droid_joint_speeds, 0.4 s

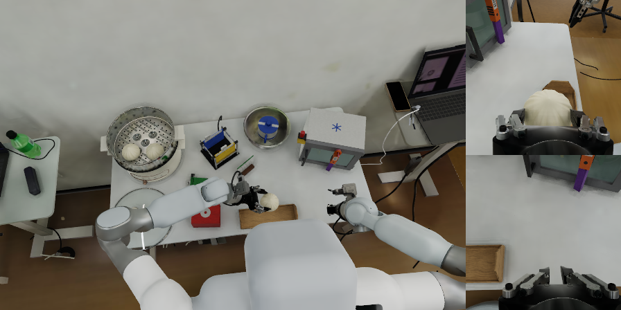R joints -27 -2 -37 127 116 -28 42, 337 -353 142, 34 -1 -94, -3 -100 0, 17. L joints -6 -54 68 -96 -51 22 24, 397 -107 128, 1 -71 -70, -100 -2 0, 67. Camera 14 57 1409, 43 -3 -90, -11 -99 -2

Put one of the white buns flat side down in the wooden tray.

[0.00, 0.00, 0.00, 0.00, 0.00, 0.00, 0.00, 0.81, 0.11, -0.13, 0.06, 0.00, 0.06, 0.00, -0.12, 0.38]
